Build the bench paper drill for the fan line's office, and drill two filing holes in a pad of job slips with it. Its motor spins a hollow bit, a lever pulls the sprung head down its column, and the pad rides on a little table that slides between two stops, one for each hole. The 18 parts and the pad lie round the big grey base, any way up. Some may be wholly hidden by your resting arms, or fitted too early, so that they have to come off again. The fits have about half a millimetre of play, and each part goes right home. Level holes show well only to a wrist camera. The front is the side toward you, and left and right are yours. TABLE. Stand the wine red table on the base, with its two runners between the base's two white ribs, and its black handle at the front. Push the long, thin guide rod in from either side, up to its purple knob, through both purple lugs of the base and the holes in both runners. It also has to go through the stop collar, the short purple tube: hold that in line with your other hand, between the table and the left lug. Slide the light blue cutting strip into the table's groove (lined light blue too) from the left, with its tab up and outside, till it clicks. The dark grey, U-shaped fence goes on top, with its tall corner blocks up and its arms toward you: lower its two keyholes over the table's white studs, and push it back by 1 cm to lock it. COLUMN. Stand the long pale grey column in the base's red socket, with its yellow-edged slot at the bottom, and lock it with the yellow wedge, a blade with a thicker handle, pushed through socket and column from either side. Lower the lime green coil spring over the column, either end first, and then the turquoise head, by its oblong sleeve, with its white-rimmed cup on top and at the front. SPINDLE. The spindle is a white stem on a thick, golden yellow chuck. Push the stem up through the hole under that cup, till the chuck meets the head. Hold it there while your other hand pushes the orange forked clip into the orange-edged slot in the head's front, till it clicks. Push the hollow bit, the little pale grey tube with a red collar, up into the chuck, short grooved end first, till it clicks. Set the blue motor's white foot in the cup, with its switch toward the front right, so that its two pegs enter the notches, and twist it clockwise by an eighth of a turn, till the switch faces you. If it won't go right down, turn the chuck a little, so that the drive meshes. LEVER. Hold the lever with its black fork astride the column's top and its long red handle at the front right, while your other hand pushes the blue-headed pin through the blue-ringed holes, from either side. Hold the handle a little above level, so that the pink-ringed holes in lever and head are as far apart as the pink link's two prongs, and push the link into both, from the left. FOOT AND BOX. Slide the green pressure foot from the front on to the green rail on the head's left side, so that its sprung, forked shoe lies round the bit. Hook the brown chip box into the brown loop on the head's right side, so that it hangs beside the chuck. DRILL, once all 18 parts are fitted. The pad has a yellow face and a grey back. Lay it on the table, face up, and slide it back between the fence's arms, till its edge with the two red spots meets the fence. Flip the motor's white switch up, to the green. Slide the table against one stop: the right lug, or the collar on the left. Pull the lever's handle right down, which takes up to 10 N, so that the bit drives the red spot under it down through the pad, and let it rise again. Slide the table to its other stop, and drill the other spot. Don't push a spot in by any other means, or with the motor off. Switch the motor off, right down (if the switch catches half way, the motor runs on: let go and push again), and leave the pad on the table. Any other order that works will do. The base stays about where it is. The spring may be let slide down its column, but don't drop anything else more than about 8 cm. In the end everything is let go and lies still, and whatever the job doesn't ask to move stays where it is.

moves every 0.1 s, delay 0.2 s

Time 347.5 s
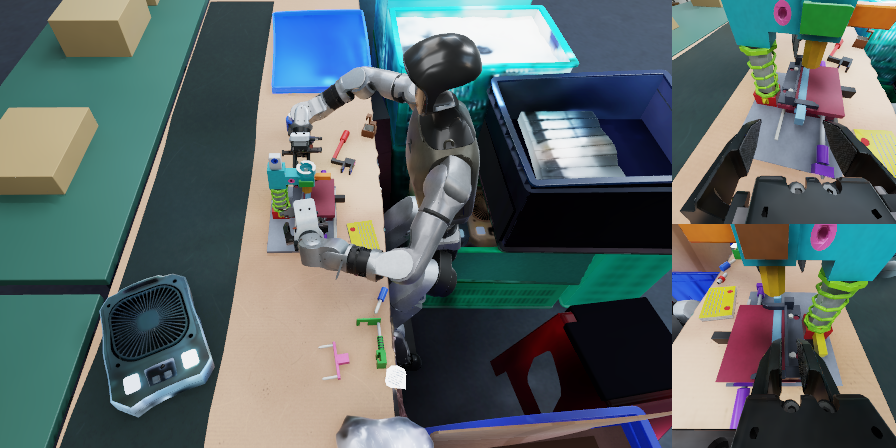C553 R475710453499552414400496499015e515666496 L477713418481549585598501521069e529682363

R518464503502480511500
R518470500502480512500
R517476496502480513500
R516479494501480514500
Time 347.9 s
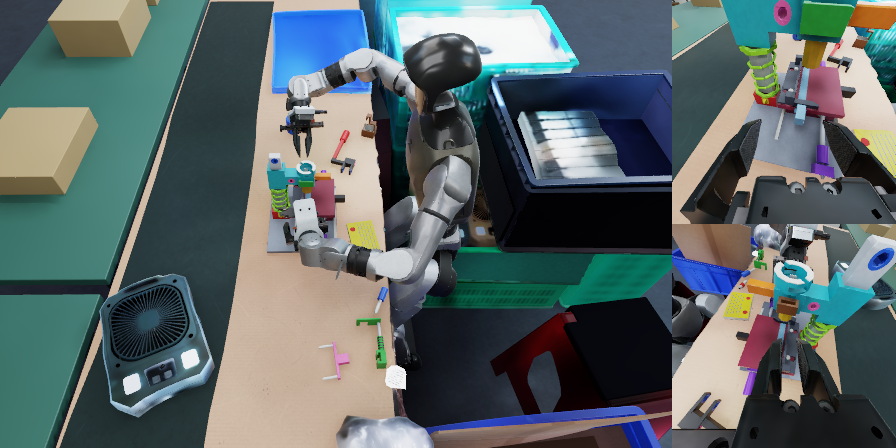C553 R480694455510553416404483478015e517657500 L477713418481549585598501521069e529682363

R515483492501481514500
R515485491502481514500
R515487490502481514500
R515488489502480514500
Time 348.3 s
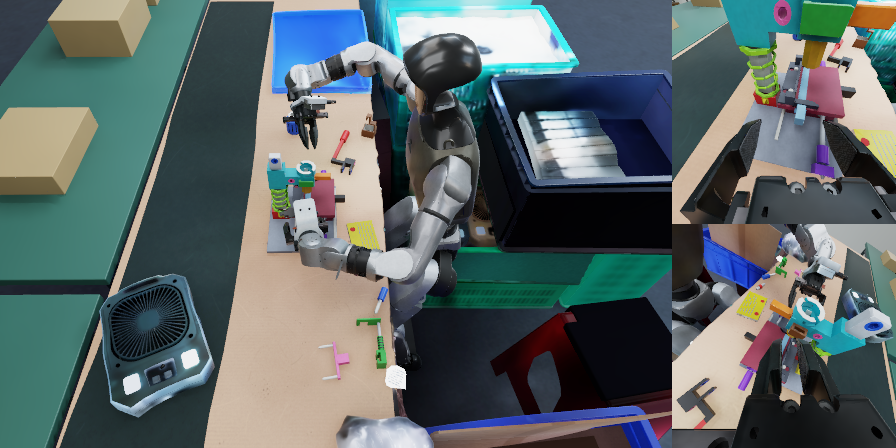C553 R485687453519556419415468458015e518654500 L477713418481549585598501521069e529682363

R515490488502480514500
R515492486502480514500
R516494485502480514506
R516495485502480514506
